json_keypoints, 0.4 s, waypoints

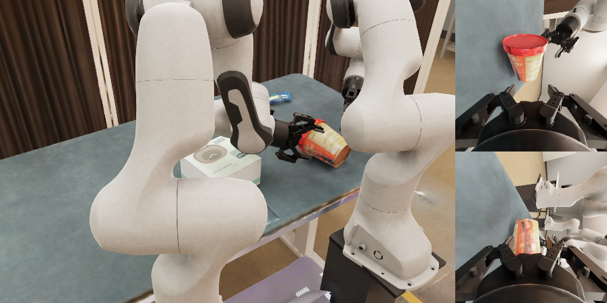R 339 -471 101, -51 77 -38, -24 30 92, 75. L 288 -301 107, -32 -87 -39, -3 -40 92, 75. Camera -422 427 764, 70 -43 -57, -53 -85 0
{"right": {"points": [400.6, -563.1, 147.6, 350.5, -485.3, 57.7, 327.5, -456.8, 145.1]}, "left": {"points": [325.7, -197.2, 153.0, 286.6, -320.2, 150.3, 289.2, -282.3, 63.1]}}

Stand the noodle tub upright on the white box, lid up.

{"right": {"points": [393.6, -578.6, 155.0, 343.4, -500.6, 65.3, 323.7, -470.2, 153.0]}, "left": {"points": [331.0, -191.3, 152.2, 292.3, -314.4, 150.7, 297.1, -278.0, 62.7]}}
